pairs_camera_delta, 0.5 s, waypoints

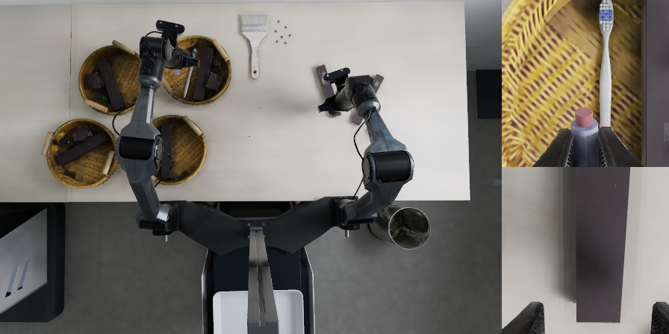R 291 -202 1090, 1 6 100, 95 -31 0, 52. L -231 -337 1034, 3 -19 98, 98 21 1, 13. Camera 1146, -1 -4 -100

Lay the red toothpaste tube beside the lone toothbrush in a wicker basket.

R: position x=+0 y=-1 z=+22 rotation rx=+0.5 ry=+0.0 rz=+0.2 grip=-1 | L: position x=-9 y=-8 z=+74 rotation rx=-5.5 ry=-0.1 rz=+0.0 grip=-3
